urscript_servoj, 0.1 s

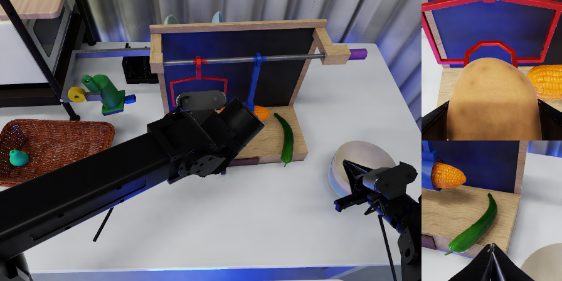R joints -25 39 26 -13 -41 -19, 270 -305 184, 89 31 -35, 33 -95 0, 0. L joints -56 107 98 -45 -46 -44, 360 -9 222, 81 5 -58, 7 -100 0, 61. Camera -4 -4 699, 55 -4 -84, -3 -100 3
servoj([-0.4420, 0.6769, 0.4491, -0.2323, -0.7241, -0.3234]) # right
rq_move(255) # right
servoj([-0.9765, 1.8672, 1.7160, -0.7890, -0.8034, -0.7698]) # left
rq_move(77) # left

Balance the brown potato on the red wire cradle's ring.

servoj([-0.9325, 1.8928, 1.7443, -0.7465, -0.7890, -0.7162]) # left
rq_move(107) # left
